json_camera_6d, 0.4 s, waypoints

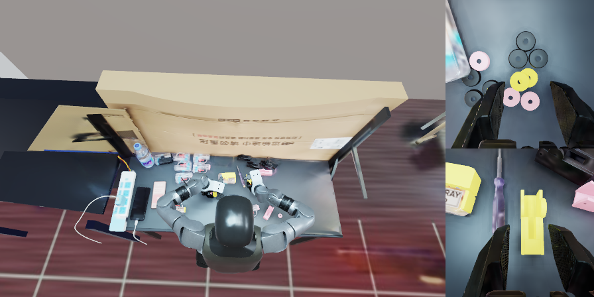R 145 170 1159, -20 -21 96, 96 -23 15, 35. L -43 227 1147, 34 52 78, -24 85 -46, 42. Camera 1152, 1 -46 -89
{"right": {"position": [0.145, 0.170, 1.159], "rotation": [-0.188, -0.951, -0.245, 0.961, -0.229, 0.152], "gripper": 0.035}, "left": {"position": [-0.043, 0.227, 1.147], "rotation": [0.907, 0.031, -0.420, -0.242, 0.854, -0.460], "gripper": 0.042}}

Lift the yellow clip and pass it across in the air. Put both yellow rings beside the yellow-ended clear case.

{"right": {"position": [0.147, 0.173, 1.166], "rotation": [-0.193, -0.950, -0.245, 0.963, -0.232, 0.138], "gripper": 0.033}, "left": {"position": [-0.043, 0.234, 1.161], "rotation": [0.905, 0.034, -0.424, -0.248, 0.852, -0.461], "gripper": 0.041}}
